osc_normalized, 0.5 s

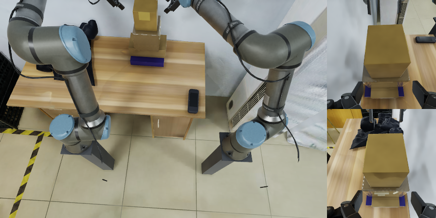R 627 -15 370, 1 64 -77, 100 -3 -1, 88. L 634 198 374, -2 -64 -77, -100 3 0, 87. Camera -306 -23 1065, 44 0 -90, 4 -100 2

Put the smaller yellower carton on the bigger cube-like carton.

[-0.001, -0.080, 0.142, 0.000, 0.000, 0.000, -0.99, 0.006, 0.069, 0.144, 0.000, 0.000, 0.000, -0.99]
